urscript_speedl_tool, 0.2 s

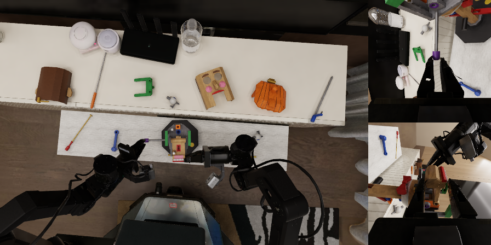R 7 738 -78, -100 1 -3, -1 -99 -11, 36. L -140 748 -29, 47 62 63, 1 71 -71, 12. Camera 870, -1 100 5, 100 1 0

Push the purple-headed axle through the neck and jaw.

speedl(in_tool([0.013, 0.001, -0.001, 0.00, 0.00, 0.00]), a=5) # right
rq_move(255) # right
speedl(in_tool([0.000, 0.000, 0.000, 0.00, 0.00, 0.00]), a=5) # left
rq_move(255) # left
